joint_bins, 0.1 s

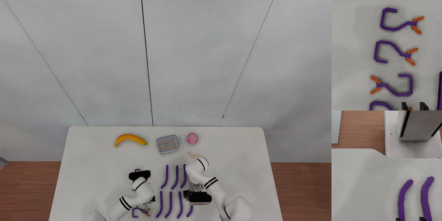R joints 51 109 -106 -59 -133 -100 31, 294 -165 70, -21 0 -98, -2 100 1, 35. L joints -47 -129 107 76 157 102 -238, 277 58 65, 0 0 -100, 13 -99 0, 26. Camera 67 -22 1351, 50 -1 -87, -1 -100 1

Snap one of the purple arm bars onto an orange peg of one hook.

127 128 128 128 128 129 128 134 132 132 130 131 130 123 132 102
